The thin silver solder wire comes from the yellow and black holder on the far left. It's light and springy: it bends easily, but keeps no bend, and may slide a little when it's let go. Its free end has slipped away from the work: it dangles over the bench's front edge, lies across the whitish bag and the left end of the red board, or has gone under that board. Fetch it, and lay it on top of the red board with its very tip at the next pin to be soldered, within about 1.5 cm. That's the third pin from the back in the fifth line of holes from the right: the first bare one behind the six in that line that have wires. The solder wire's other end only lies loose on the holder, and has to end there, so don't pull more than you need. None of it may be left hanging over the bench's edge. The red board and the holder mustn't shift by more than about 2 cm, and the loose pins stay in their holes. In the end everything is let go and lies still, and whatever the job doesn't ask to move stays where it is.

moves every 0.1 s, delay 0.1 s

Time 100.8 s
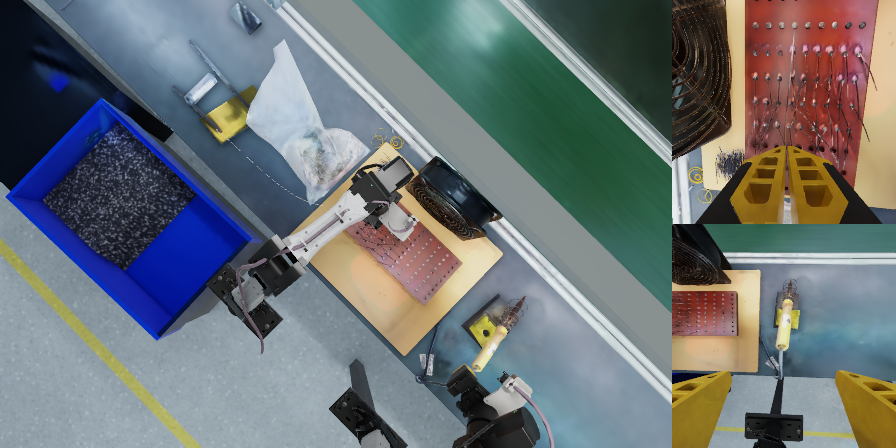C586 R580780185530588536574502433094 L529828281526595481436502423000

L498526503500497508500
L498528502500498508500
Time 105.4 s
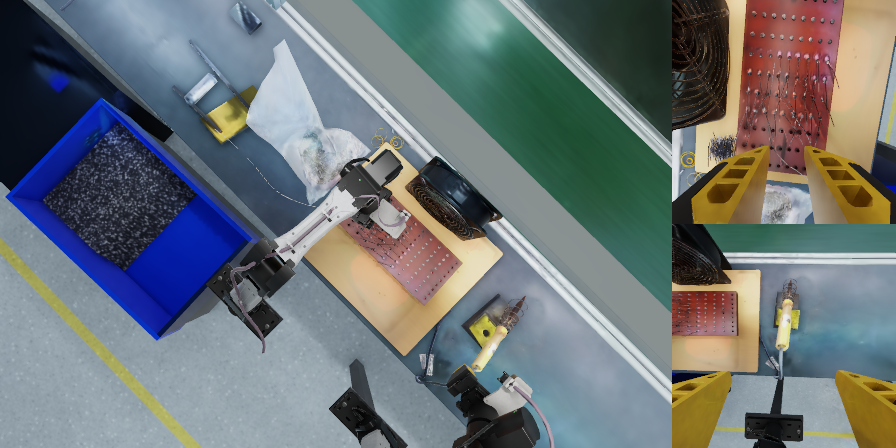C586 R580780185530588536574502433094 L521816279531591473440496420030

L494489495498503494500
L493493497499502497500
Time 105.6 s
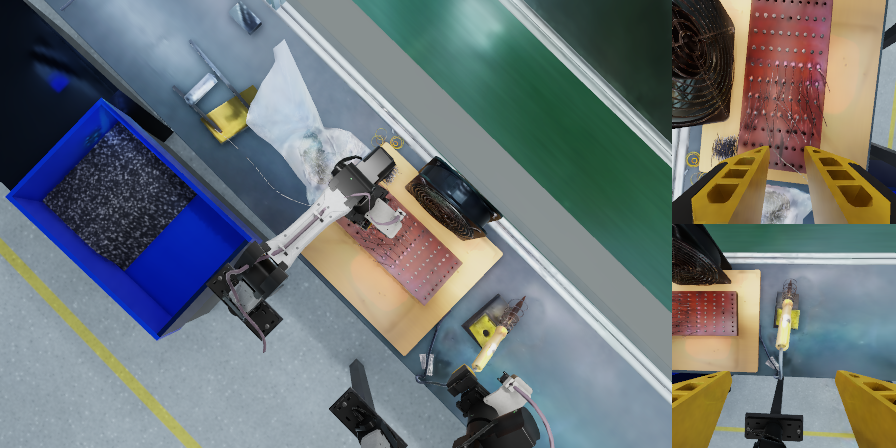C586 R580780185530588536574502433094 L521815277532590470439496421030

L493492499
L493493500
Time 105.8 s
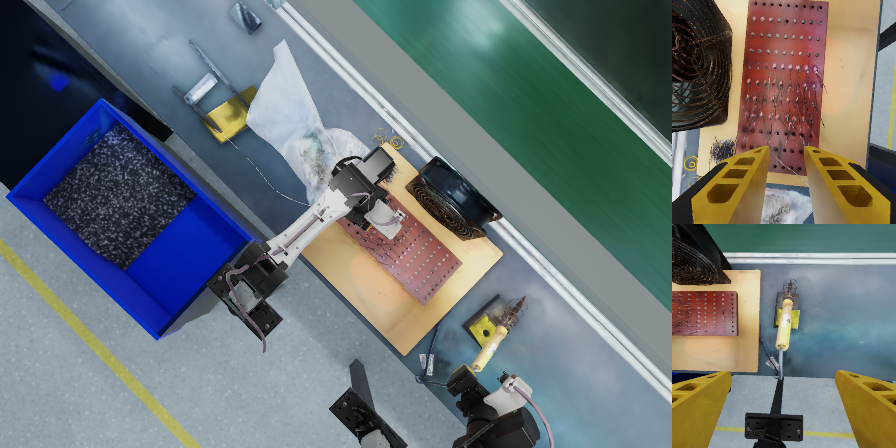C586 R580780185530588536574502433094 L521815277533589469438496422030

L494493501
L495494500
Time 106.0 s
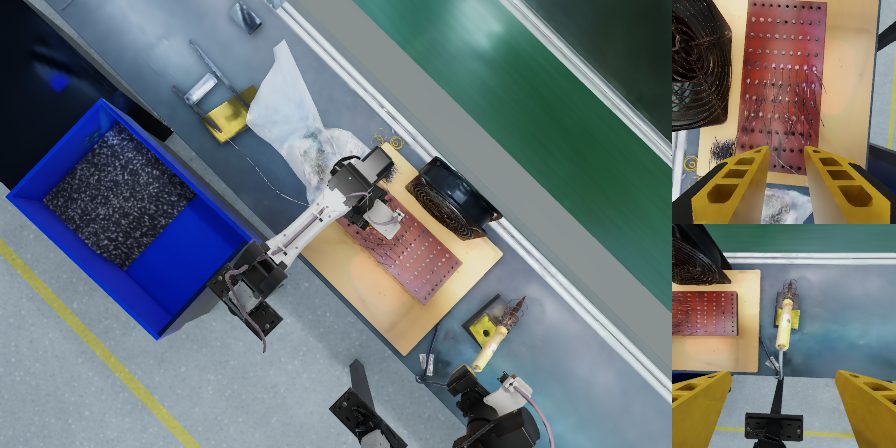C586 R580780185530588536574502433094 L521815277533589470438497422030

L497496500
L498498499
